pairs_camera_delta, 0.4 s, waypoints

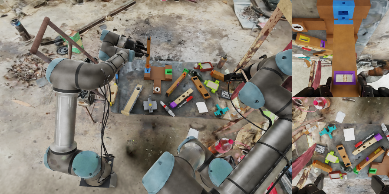R 421 -78 779, 1 7 100, -100 -2 1, 88. L 11 -310 1146, 91 27 33, 6 -84 54, 49. Camera 1015, 2 -54 -84

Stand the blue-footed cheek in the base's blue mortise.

L: position x=+0 y=+2 z=+3 rotation rx=+0.3 ry=+0.2 rz=+0.0 grip=-40
